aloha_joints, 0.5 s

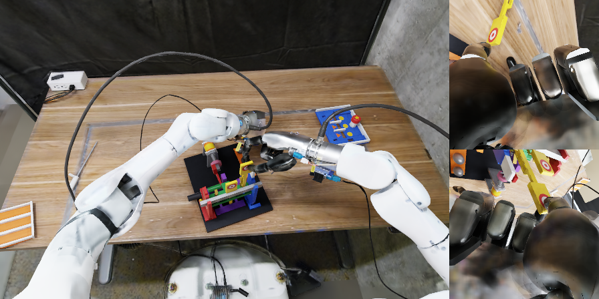R joints -73 -49 8 -141 -3 -10 35, 391 -54 262, -16 73 -66, -98 -21 0, 6, tips -13 -157 234, -14 -170 235, 3 -143 142, 23 -147 143, 40 -148 124. L joints 5 12 63 -68 98 -35 -5, 642 -97 56, 59 21 -78, 34 -94 0, 30, tips -44 147 232, -44 186 232, -19 151 138, 1 153 133, 18 163 120. Camera 34 36 875, 55 -5 -83, -10 -100 0
[0.082, 0.217, 1.102, -1.180, 1.704, -0.603, -0.093, 0.32, -0.044, 0.147, 0.232, -0.044, 0.186, 0.232, -0.019, 0.151, 0.138, 0.001, 0.153, 0.133, 0.018, 0.163, 0.120, -1.267, -0.854, 0.135, -2.467, -0.045, -0.179, 0.611, 0.06, -0.013, -0.157, 0.234, -0.014, -0.170, 0.235, 0.003, -0.143, 0.142, 0.023, -0.147, 0.143, 0.040, -0.148, 0.124]

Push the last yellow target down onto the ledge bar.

[0.082, 0.217, 1.103, -1.180, 1.704, -0.602, -0.093, 0.32, -0.044, 0.147, 0.232, -0.044, 0.186, 0.232, -0.019, 0.151, 0.138, 0.001, 0.153, 0.133, 0.018, 0.163, 0.120, -1.286, -0.850, 0.108, -2.433, -0.071, -0.135, 0.586, 0.00, -0.013, -0.157, 0.234, -0.014, -0.170, 0.235, 0.003, -0.143, 0.142, 0.023, -0.147, 0.143, 0.040, -0.148, 0.124]
